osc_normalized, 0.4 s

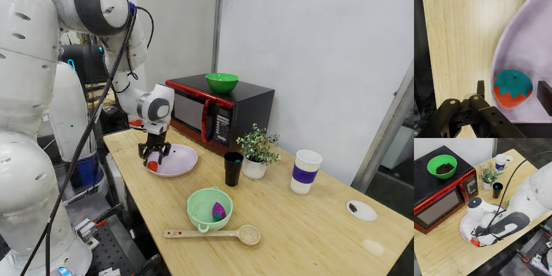R 395 239 34, -27 3 -96, 95 -14 -27, 63. Camera 58 -475 598, 59 63 -50, 74 -68 1

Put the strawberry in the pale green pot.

[-0.004, 0.002, 0.002, -0.007, 0.004, 0.006, 0.48]
